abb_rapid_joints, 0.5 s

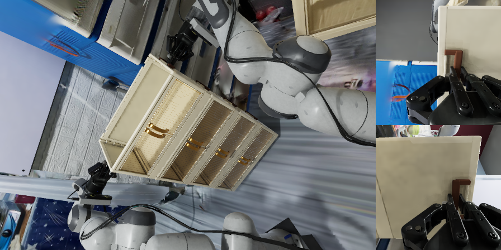R joints -131 -43 114 -75 126 66 -5, 636 66 877, -20 98 0, 1 1 100, 15. L joints 54 26 -3 -75 -83 55 11, 528 542 877, 25 -97 2, -1 -2 -100, 15. Camera -139 -144 1373, 64 36 -67, -35 -64 -68
T_ROB_R: MoveAbsJ [-131.4,-42.8,114.1,-74.7,125.6,65.6,-5.4], vmax, fine, tool0;
T_ROB_R: g_MoveTo 15.4;
T_ROB_L: MoveAbsJ [53.7,26.4,-3.0,-75.1,-82.6,54.7,10.8], vmax, fine, tool0;
T_ROB_L: g_MoveTo 14.7;

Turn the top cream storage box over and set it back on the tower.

T_ROB_R: MoveAbsJ [-131.0,-42.9,113.2,-75.0,125.1,65.2,-5.7], vmax, fine, tool0;
T_ROB_R: g_MoveTo 50.3;
T_ROB_L: MoveAbsJ [53.8,26.0,-2.9,-75.7,-82.3,54.7,10.8], vmax, fine, tool0;
T_ROB_L: g_MoveTo 50.5;
